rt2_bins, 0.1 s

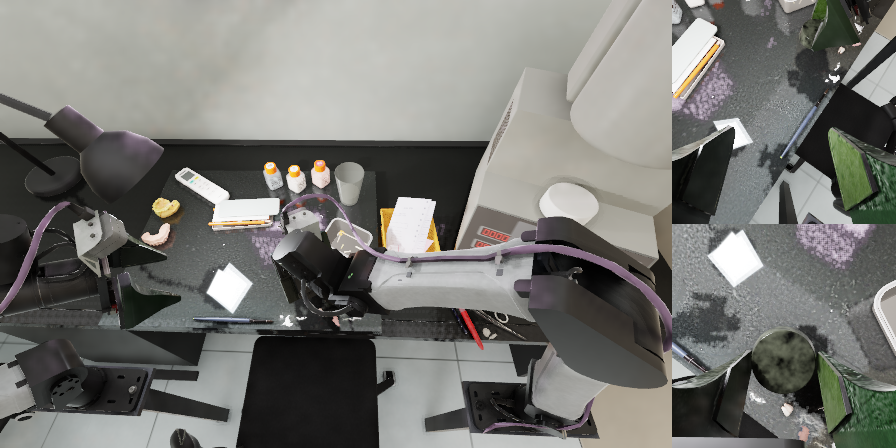R 219 18 60, 58 49 -65, 56 -82 -12, 60. L 152 225 182, 51 -74 -45, -82 -57 1, 87. Camera -61 -81 645, 57 5 -82, 4 -100 -3

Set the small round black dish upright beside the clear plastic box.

0 129 129 132 142 136 123 123 128 120 129 121 125 126 0
